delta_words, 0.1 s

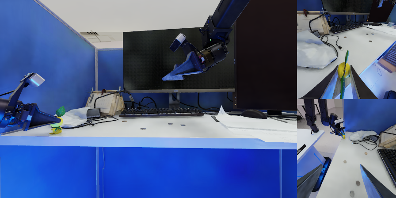R 68 -68 427, -89 43 -11, -12 1 99, 87. L -254 55 368, 61 28 74, 77 1 -63, 25. Camera 94, 0 0 100, 100 1 0

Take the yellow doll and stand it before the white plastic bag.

R left 3 near 1 tipaway 0 open 1 L tipaway 0 close 25
